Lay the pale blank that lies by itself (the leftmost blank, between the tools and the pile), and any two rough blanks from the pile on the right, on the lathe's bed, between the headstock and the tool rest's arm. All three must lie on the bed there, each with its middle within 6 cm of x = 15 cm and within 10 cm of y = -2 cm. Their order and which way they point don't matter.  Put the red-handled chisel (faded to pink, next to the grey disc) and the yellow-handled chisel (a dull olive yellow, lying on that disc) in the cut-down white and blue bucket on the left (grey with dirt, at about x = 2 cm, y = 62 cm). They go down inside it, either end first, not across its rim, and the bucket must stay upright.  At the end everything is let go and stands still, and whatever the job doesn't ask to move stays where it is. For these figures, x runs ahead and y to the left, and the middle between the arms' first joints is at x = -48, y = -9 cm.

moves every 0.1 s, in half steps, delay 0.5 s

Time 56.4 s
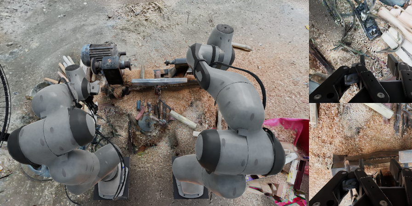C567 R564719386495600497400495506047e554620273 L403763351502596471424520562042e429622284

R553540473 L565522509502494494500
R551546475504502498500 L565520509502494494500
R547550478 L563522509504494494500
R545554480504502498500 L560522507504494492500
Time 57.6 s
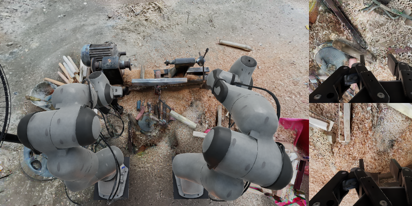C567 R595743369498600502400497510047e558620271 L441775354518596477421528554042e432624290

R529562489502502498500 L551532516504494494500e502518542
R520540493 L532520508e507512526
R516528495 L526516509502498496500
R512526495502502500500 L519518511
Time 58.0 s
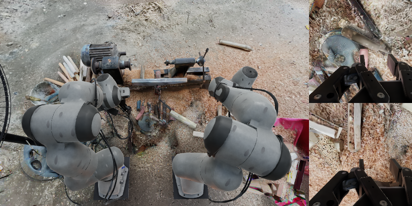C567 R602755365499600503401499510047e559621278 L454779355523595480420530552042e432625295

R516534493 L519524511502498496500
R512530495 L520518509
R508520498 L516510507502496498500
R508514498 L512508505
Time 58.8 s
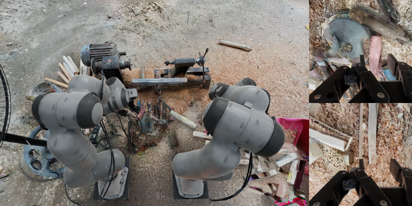C567 R609771361500600504401499512047e561625292 L466788358529594483419533549042e431631306

R506508500 L504506504
R502504502
hold
hold
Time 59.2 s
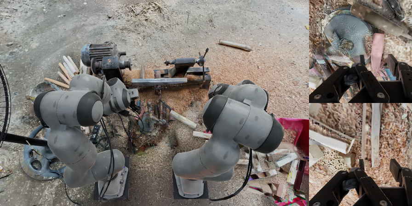C567 R611774361501600505401500512047e561625294 L468790359530594484419534548042e430632308

hold
R502514500502502500506 L500526504500500500489
R502526500502502500506 L498550506500502500489
R502534500502502500505 L504570504500502500492
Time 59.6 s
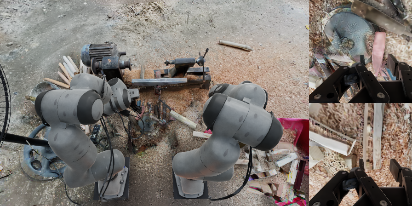C567 R611775361501600505401500512047e562626296 L469791359530594483419534548042e430633310

R500528502 L508562502
R500514504 L508536500502502500500
R500516502502500500500 L504516500
R502524502 L500506500
R502532500504502500500 L502506500
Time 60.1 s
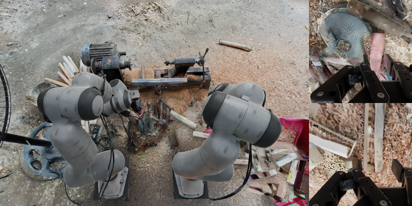C567 R611779360501600506401500513053e562627299 L469797360530594483420534549031e429637315

R502526502 L502506500
R500516504 L502506500
R500512502 L502504500
R500514502 L502504500
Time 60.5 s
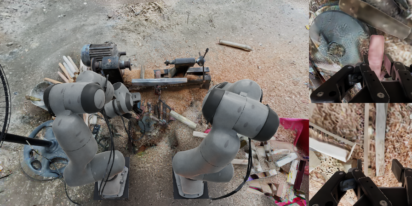C567 R611783361501600507401500514053e563629303 L470804360530594484420534550032e428643321

R502516500502502498500 L502504500
R502514504 L500506500
R500508502 L500504502
L502506502
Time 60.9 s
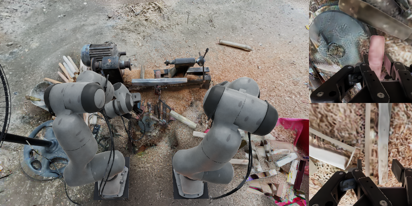C567 R612787361501600508401500515053e565632307 L470804359530594484420534550032e428643322

L502506500
L502506498
hold
hold
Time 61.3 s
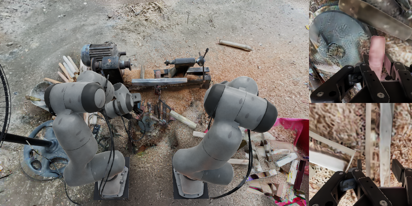C567 R612790361502600509401500516053e566633309 L470805359530594484420534550032e428643322

hold
hold
hold
R500500500500500500460 L500502500500500500468
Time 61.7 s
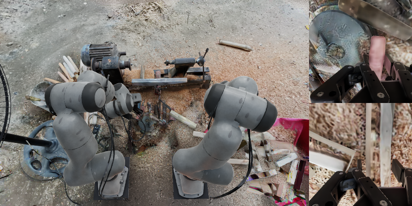C567 R612790361502600509401500516053e566634310 L471805359530594483420534550032e428644323

R500500500500500500460 L500502500500500500468
R500500500500500500460 L500502500500500500471
R500500500500500500460 L500504498500500498479
R500500500500500500462 L502502498500500498480
R500500500500500500462 L502502498500500500480
R500500500500500500462
hold
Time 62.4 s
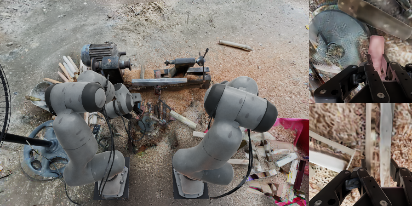C567 R612790361502600509401500516039e566634309 L471805360530594484420534550020e428644323

hold
hold
hold
R500480502 L500482498
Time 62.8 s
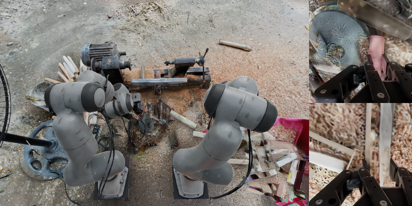C567 R612790361502600509401500516037e566634309 L470805360530594484420534550020e428644323

R502460502 L500462498
R501420512 L494424490
R499398520 L485398483
R497432514 L485430483
R498482500 L496476492
R506516494 L506510500
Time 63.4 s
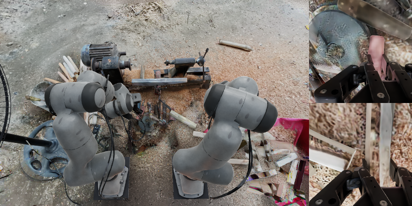C567 R612788361502600509401500516037e565632307 L470804360530594484420534550020e428642321

R504508502 L502506504
R500496504 L496494502
L498494500
hold
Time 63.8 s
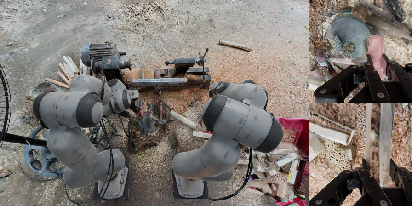C567 R612773364501600510401499516037e561626295 L468789357529594484420533550020e431632307

hold
hold
hold
R492482502 L472478497498496502490
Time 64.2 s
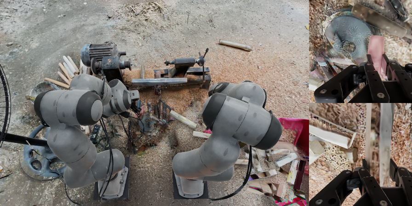C567 R612774364502600509401500516037e561626296 L469791358530594484420534550020e430633309

R484464505498498502490 L444456495496494504490
R472442507 L435448491494496504490
R470434507498498504490 L453460490496498504490
R470434507 L466472494498498504490
R478454505496500502490 L472480495
R480454505 L468474496496498502490
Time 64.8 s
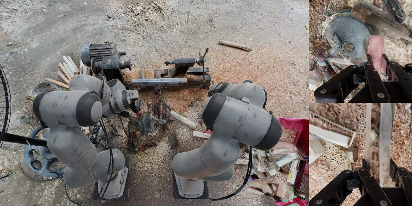C567 R611772364502600509401500515037e561626294 L465788357529594484419533548020e430631306

R476448509496500502490 L466474496496496502490
R469430512498498504490 L456468496496496504490
R478448505 L470474495
R480454505 L474476493498498504490
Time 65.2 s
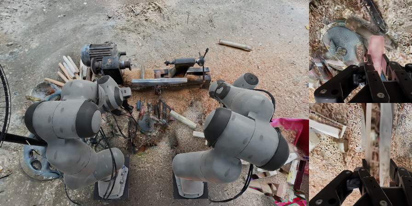C567 R605760366499600508401498514037e560622282 L456780356527595483417532546020e432626296

R474452509496500500490 L468474494498496504490
R467430512496498502490 L456466492496496504490
R480446507 L470474495
R478458507498500502490 L470478497498498502490
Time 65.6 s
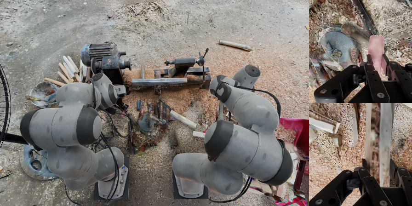C567 R600748368497600506401496513037e559621273 L448775356525595481415531543020e433624290

R469456512498500502490 L464474498498496504490
R457436520496498502490 L450464494496496504490
R475456511 L472476497
R475470513498500502490 L472482499498498502490
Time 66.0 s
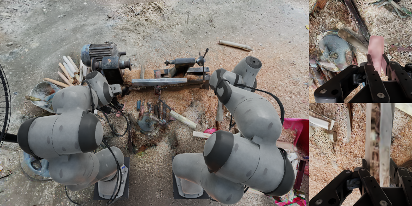C567 R595737370496600505401495512037e558620266 L441769354523595481413529540020e435622284

R463470520498500504490 L462480500498496504490
R447452529 L446470501496496504490
R445456531496498504490 L448468503496496504490
R445468531 L450476504496496504490
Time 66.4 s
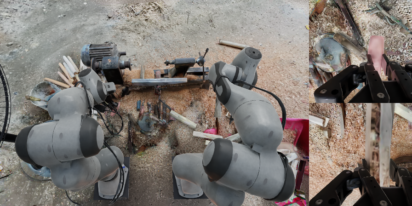C567 R589727372494600503401494511037e557620263 L434764354521596480412528538020e436621280

R444476535496498504490 L448478503496496504490
R442480539 L446480505496496504490
R442486539496500504490 L446482509496496504490
R442490539 L448486509496496504490
